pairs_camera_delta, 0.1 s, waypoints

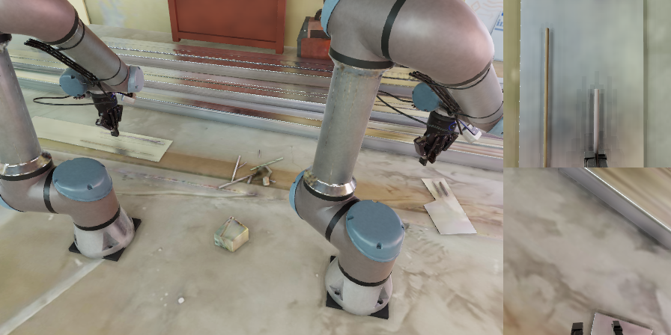R 530 -24 1119, 1 76 65, 95 -21 23, 25. L -482 -124 1316, 1 76 65, 30 -63 72, 4. Camera 795, 0 -76 -65

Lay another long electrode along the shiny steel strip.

R: position x=+0 y=+0 z=+0 rotation rx=+0.3 ry=-0.4 rz=+0.2 grip=-1 | L: position x=-1 y=+1 z=+0 rotation rx=+0.0 ry=-0.1 rz=+0.0 grip=-4
